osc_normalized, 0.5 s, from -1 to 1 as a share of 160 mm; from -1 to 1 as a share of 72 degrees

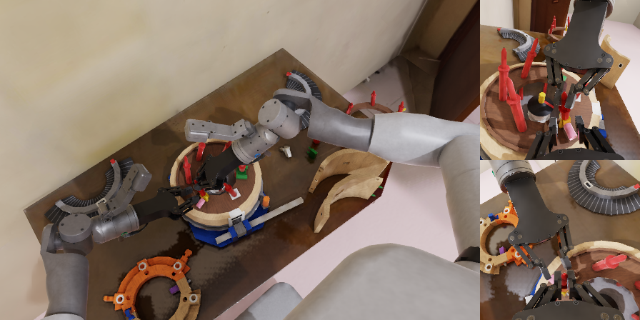R 452 -95 171, 27 71 -65, 86 -48 -17, 8. L 449 -71 149, -15 -94 -32, -97 8 24, 25. Camera 130 48 901, 37 -31 -88, -65 -76 0

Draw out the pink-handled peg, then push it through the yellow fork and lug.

[0.000, 0.000, 0.000, 0.000, 0.000, 0.000, 1.00, -0.015, -0.123, -0.041, 0.005, -0.006, 0.007, 0.29]
